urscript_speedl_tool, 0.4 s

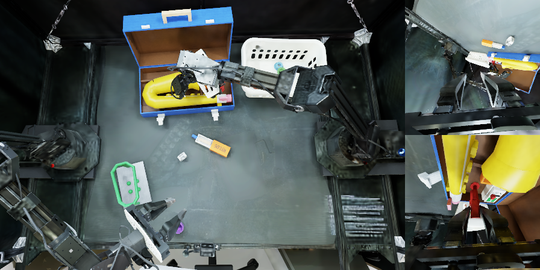R 44 770 359, 45 88 16, -34 0 94, 21. L -78 650 -41, 71 46 53, -70 41 58, 36. Camera 860, -2 98 22, 100 2 0

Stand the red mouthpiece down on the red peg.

speedl(in_tool([0.003, 0.007, 0.015, -0.01, 0.03, -0.01]), a=5) # right
rq_move(255) # right
speedl(in_tool([0.000, 0.000, 0.000, 0.00, 0.00, 0.00]), a=5) # left
rq_move(100) # left
